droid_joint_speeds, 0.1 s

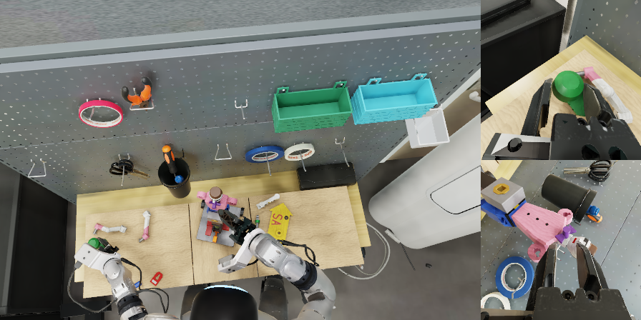R joints -40 -24 27 -36 -55 -3 67, 278 41 338, 58 70 -42, 5 48 87, 21. L joints 0 23 30 24 -30 8 16, 205 447 90, 51 71 -49, 80 -60 -2, 37. Camera 75 -10 1257, 36 2 -93, 8 -100 1

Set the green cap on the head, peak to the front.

[0.00, 0.00, 0.00, 0.00, 0.00, 0.00, 0.00, 0.74, 0.01, 0.00, -0.01, -0.03, -0.01, 0.02, 0.01, 1.00]
